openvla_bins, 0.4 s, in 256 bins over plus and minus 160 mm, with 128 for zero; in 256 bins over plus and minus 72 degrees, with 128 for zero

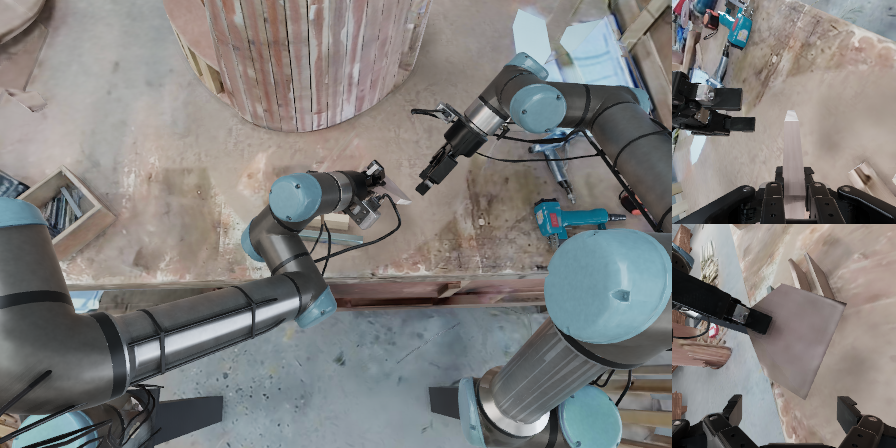R 190 -86 916, -56 67 48, 26 -41 87, 88. L 90 -86 905, 52 -14 84, -56 68 47, 20. Camera 985, 2 -36 -93

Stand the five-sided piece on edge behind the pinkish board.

164 129 111 128 128 128 255 80 78 144 96 101 104 1
